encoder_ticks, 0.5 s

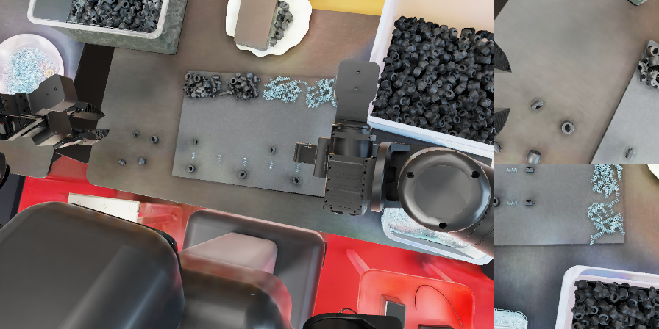R joints 61 -103 -62 -149 -165 22 -76, 272 -202 179, 19 2 -98, 6 -100 -1, 94. L joints 36 62 26 -157 4 77 -63, 259 294 88, 17 -28 -95, -87 -50 -1, 31. Camera 181 -170 850, 7 18 -98, 19 -97 -16
2741,878,1347,354,173,2295,1179,94,2457,2752,2342,261,2099,2927,1335,31

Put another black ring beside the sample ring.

2734,917,1349,355,184,2332,1174,94,2147,2864,2021,244,2178,3041,1405,30
